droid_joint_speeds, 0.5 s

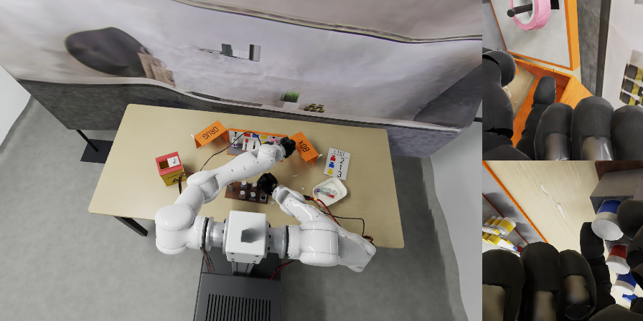R joints -86 -44 40 -108 -88 0 7, 359 -77 50, 8 5 -100, -86 -51 -10, 19, tips -36 -147 185, -18 -170 182, -25 -129 97, -21 -133 86, 2 -125 79. L joints 42 -93 -22 -60 112 -20 -18, 560 -149 133, 47 24 -85, 57 -82 9, 28, tips -36 130 201, -15 162 195, -20 121 109, -9 124 99, 0 122 84. Camera -181 10 1372, 46 3 -89, 10 -100 1

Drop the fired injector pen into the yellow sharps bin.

[0.00, 0.00, 0.00, 0.00, 0.00, 0.00, 0.00, 1.00, 0.000, 0.000, 0.000, 0.000, 0.000, 0.000, 0.000, 0.000, 0.000, 0.000, 0.000, 0.000, 0.000, 0.000, 0.000, 0.00, -0.08, 0.06, 0.18, 0.06, 0.12, 0.07, 0.69, 0.000, 0.000, 0.000, 0.000, 0.000, 0.000, 0.000, 0.000, 0.000, 0.000, 0.000, 0.000, 0.000, 0.000, 0.000]
